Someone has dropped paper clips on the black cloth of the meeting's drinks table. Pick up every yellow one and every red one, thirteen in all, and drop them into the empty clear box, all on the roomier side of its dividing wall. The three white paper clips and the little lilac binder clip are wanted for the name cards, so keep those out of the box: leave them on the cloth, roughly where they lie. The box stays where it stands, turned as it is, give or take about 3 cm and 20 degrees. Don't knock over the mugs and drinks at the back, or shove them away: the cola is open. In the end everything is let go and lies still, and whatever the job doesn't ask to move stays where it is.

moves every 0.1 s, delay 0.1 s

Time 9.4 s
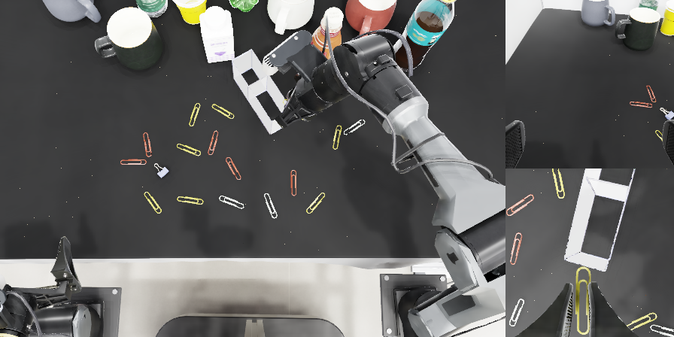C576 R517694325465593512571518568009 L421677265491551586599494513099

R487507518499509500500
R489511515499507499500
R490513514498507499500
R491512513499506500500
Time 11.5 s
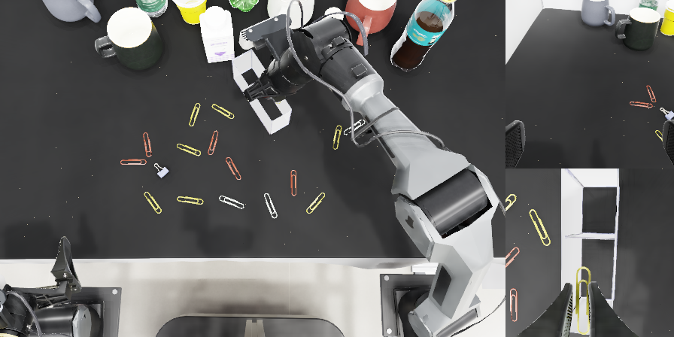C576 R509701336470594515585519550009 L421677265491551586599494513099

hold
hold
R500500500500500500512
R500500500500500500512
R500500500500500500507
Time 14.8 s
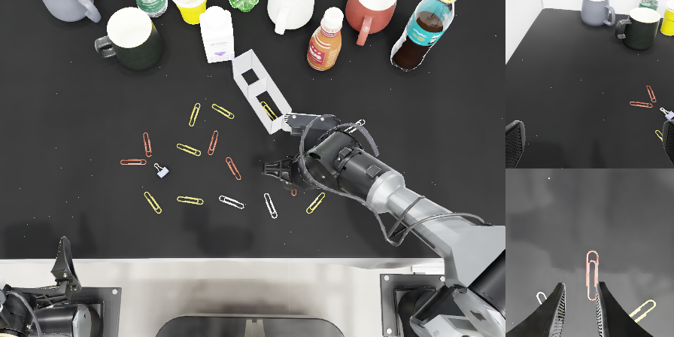C576 R520716300483597516598518496020 L421677265491551586599494513099

R503507496
R503506496
R503506496
R503505496
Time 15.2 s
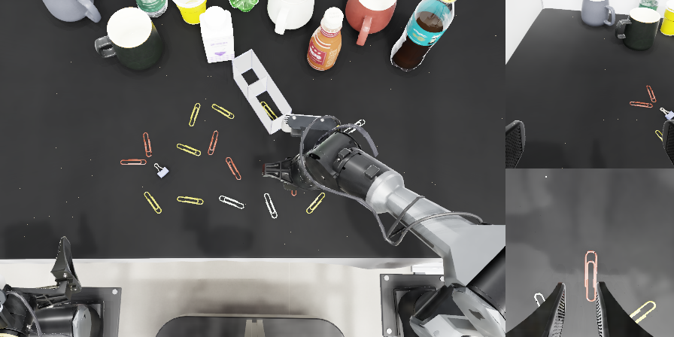C576 R521717300484598515598517496020 L421677265491551586599494513099

R502503497
hold
hold
hold
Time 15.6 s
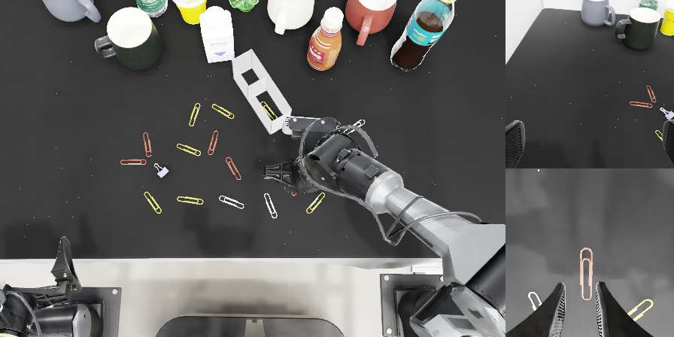C576 R521717299485598514599516496020 L421677265491551586599494513099

R499508500
R498517501
R498519501
R498517501
R498513501
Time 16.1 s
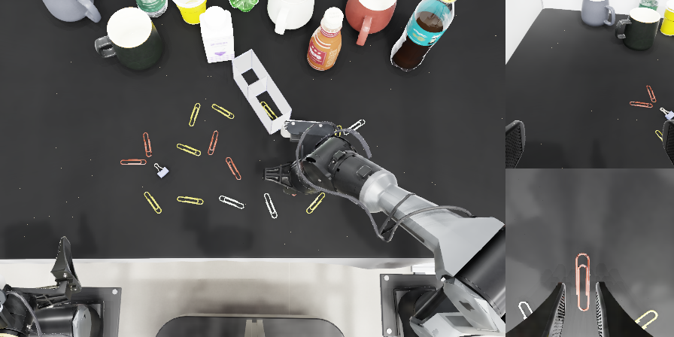C576 R521722299485598514599515495020 L421677265491551586599494513099

R498511502
R499507501501500500495
R499505501501500500495
R499505501
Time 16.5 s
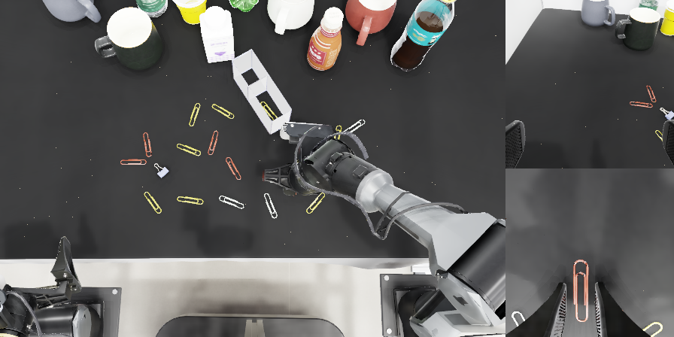C576 R521725299485598514599516496017 L421677265491551586599494513099

R500504500
R500504500
R500504500
R500504500500500500492
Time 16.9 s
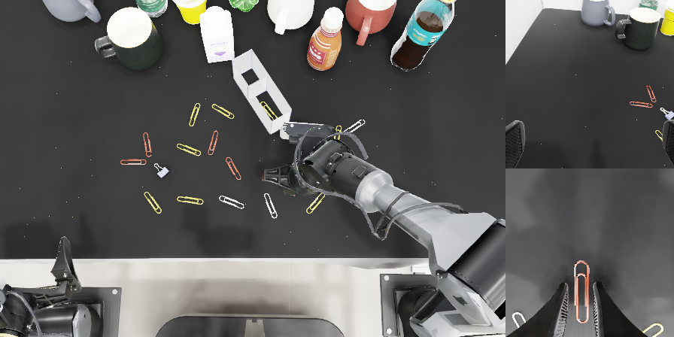C576 R521725299485598515599516496016 L421677265491551586599494513099

R500504500500500500492
R501498498500499500500
R501492497500498500500
R501481499501495500500
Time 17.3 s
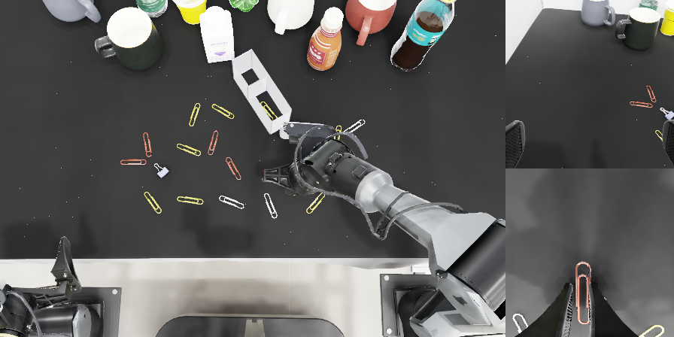C576 R521725299485598515599516496009 L421677265491551586599494513099

R501470500502492500500
R500473501502493501500
R499480502502496501500
R499488502
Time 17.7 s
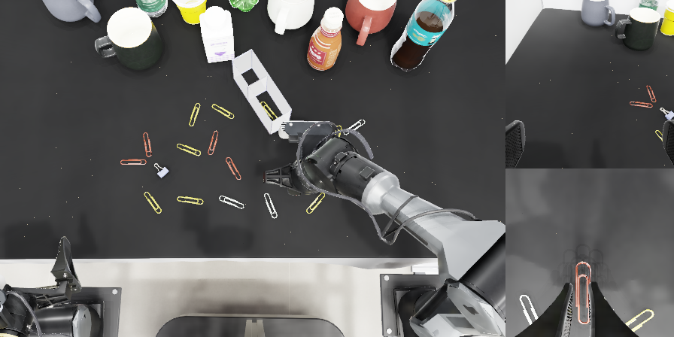C576 R521720299485598514599515502009 L421677265491551586599494513099

R499490502
R499490503
R499490503
R499492502
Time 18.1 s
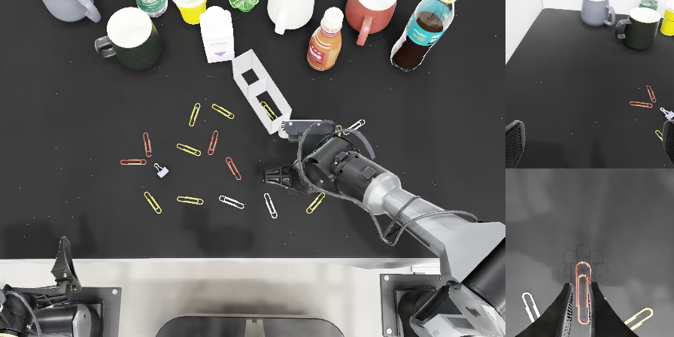C576 R521719299484598515599516503009 L421677265491551586599494513099

R499495501
R500498501
hold
hold
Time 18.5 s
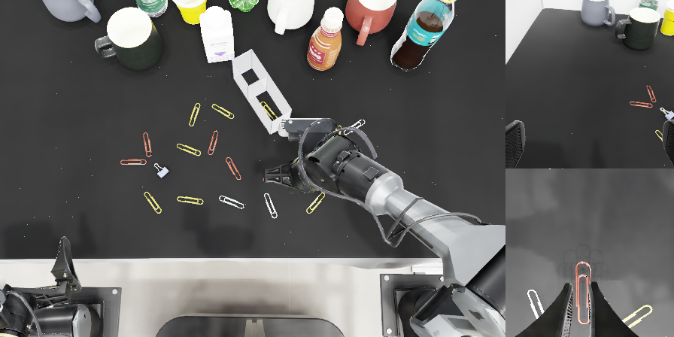C576 R521718299484597515599516504009 L421677265491551586599494513099

hold
R499491502501498501500
R499483504501495501500
R497473510502492501500
R496467514502490501500
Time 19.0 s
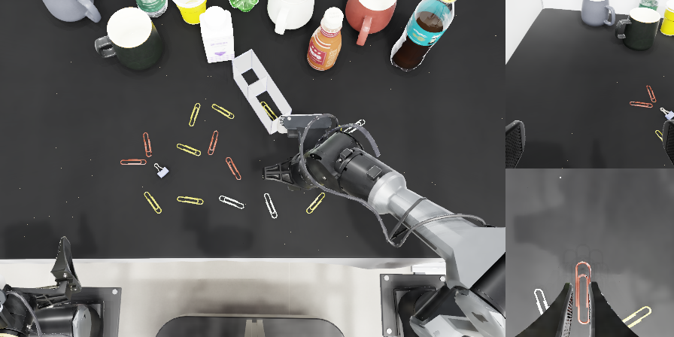C576 R520714301482597517598517508009 L421677265491551586599494513099

R494467519502490501500
R493469523502489500500
R492475528502489500500
R491482531501489500500
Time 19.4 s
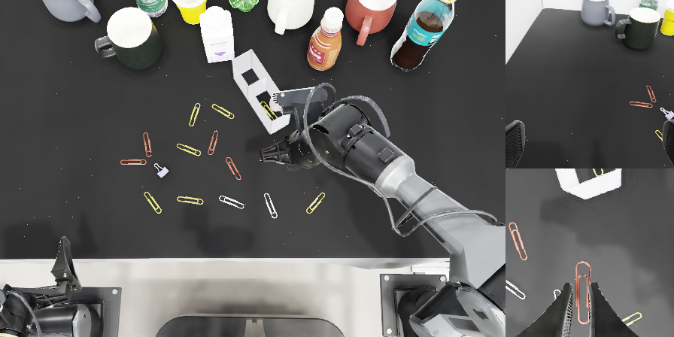C576 R517702308478596518596518520009 L421677265491551586599494513099

R490489534501489500500
R489493535501489500500
R489499536501490500500
R490503534501491500500
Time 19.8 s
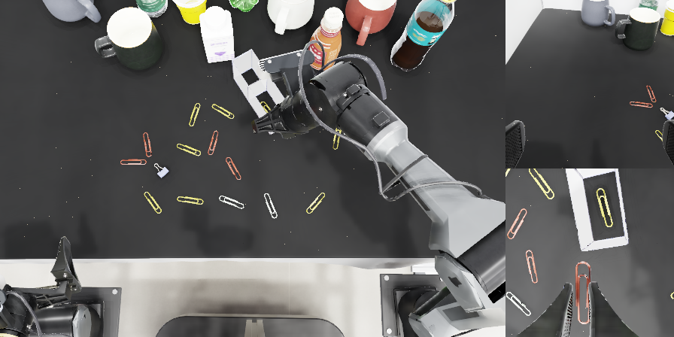C576 R514696319475595518593519531009 L421677265491551586599494513099

R493506525501493500500
R494510520500494500500
R494512517500494500500
R494513515500494500500
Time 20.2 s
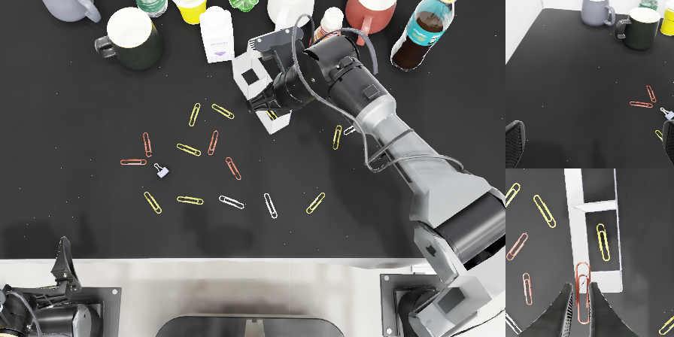C576 R511696329472594518590518541009 L421677265491551586599494513099

R495512513499495500500
R496510510499497500500
R497510507499497500500
R497511505
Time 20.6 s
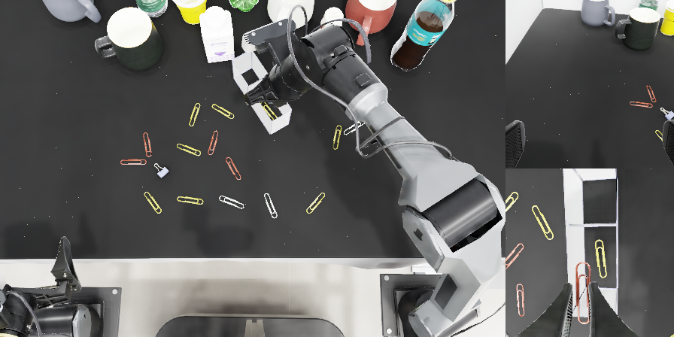C576 R509699333471594517587518545009 L421677265491551586599494513099

R497512505500497500500
R497512506500497500500
R497512507500497500500
R498510506
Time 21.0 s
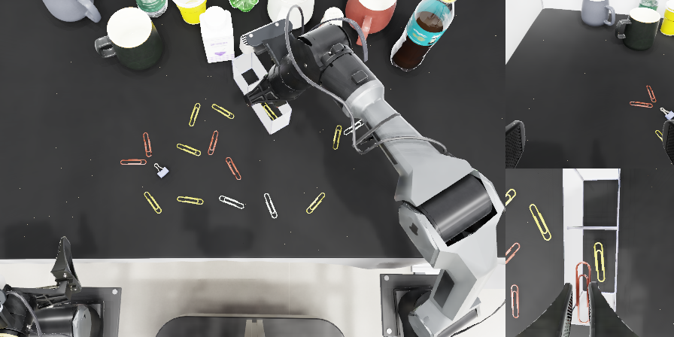C576 R509701334472595515586518549009 L421677265491551586599494513099

R498507505
R498504504
R497504504
R497504504
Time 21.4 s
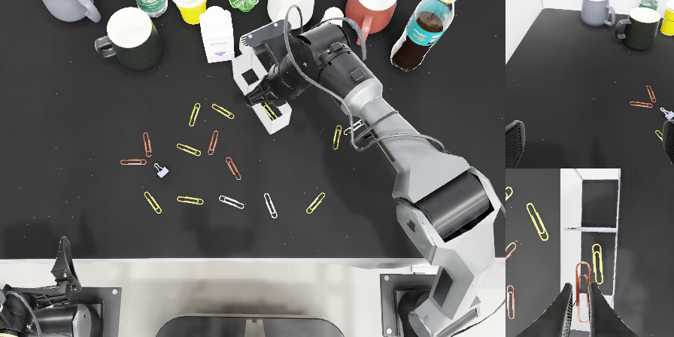C576 R509702334472595515585518550009 L421677265491551586599494513099

R498503503
R499502502
hold
hold
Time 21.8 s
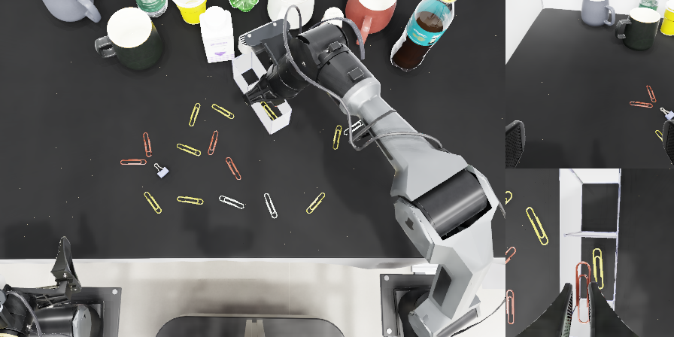C576 R508703335471594515585518550009 L421677265491551586599494513099

hold
hold
R500500500500500500511
R500500500500500500511
R500500500500500500507
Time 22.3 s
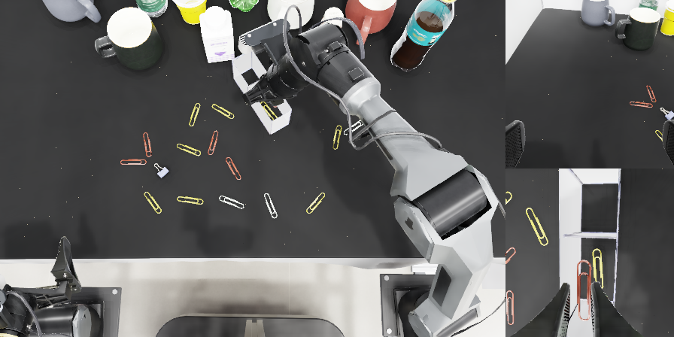C576 R508703335471594515585518549016 L421677265491551586599494513099

hold
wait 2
R498494496
R495488492
R489486482
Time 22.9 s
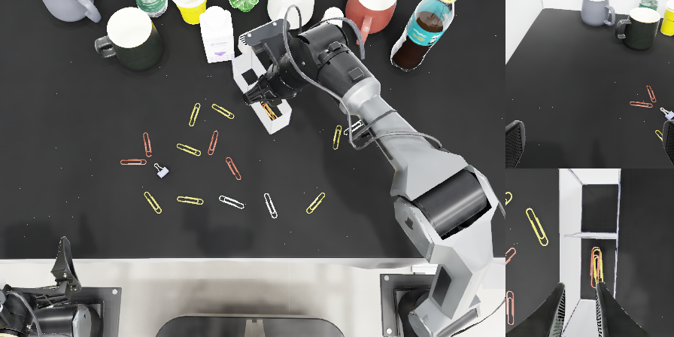C576 R508703335471594516585518549019 L421677265491551586599494513099

R485485472499501500500
R482491465498501499500
R483500462497501498500
R484509463497501497500
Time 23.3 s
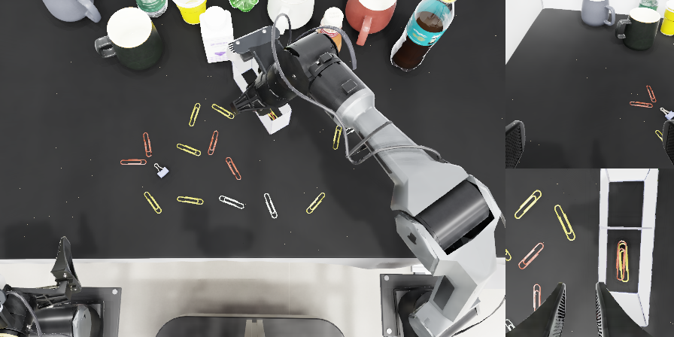C576 R503699328469594515585520549019 L421677265491551586599494513099

R484512465498502497500
R484514468
R485515469
R486518472500502499500
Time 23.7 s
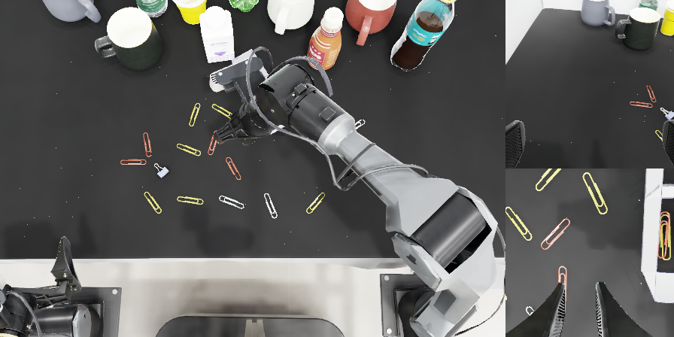C576 R497704317472595513586519547019 L421677265491551586599494513099

R488518475
R492513481
R495513486
R497512489
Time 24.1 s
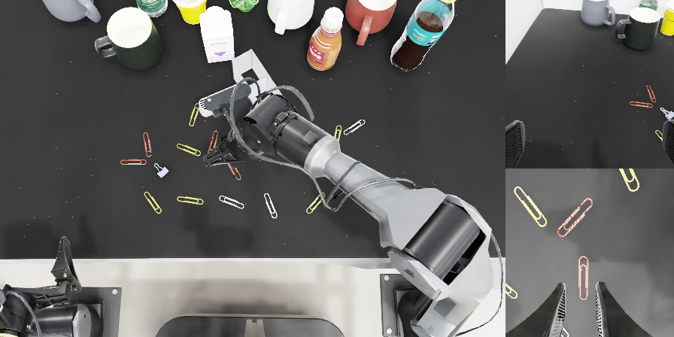C576 R493710310473595513587519545019 L421677265491551586599494513099

R498512491501501498500
R499511492
R500510493
R502512494
